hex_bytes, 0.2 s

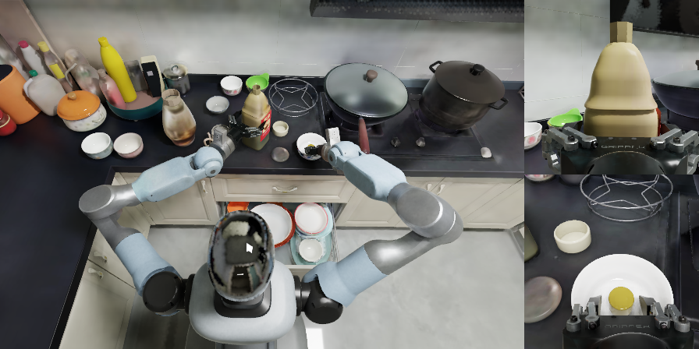R 237 946 770, -18 71 68, 97 1 25, 53. L -5 810 821, 52 9 85, 85 0 -52, 104. Camera 980, 2 83 55, 100 -3 0

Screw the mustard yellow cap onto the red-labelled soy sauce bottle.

7F5807821800800800818806804838800800800000
